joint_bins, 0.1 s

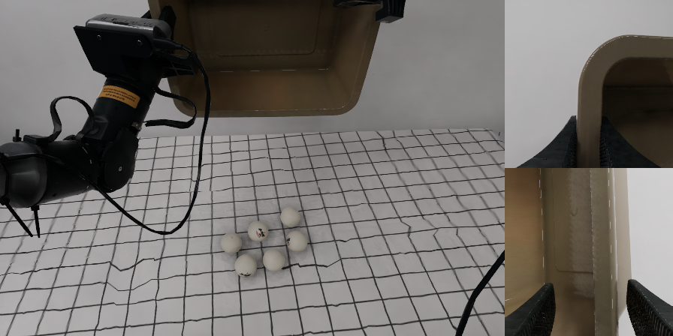R joints 21 99 -121 8 61 -81, 446 -102 425, 71 39 -58, 63 -1 77, 50. L joints -20 95 -54 -4 -61 2, 460 135 380, 89 -26 37, -28 -96 -1, 13. Camera 13 11 546, 69 2 -73, -1 -100 -3

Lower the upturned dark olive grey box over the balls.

128 127 129 128 127 128 129 128 128 128 128 128 128 0
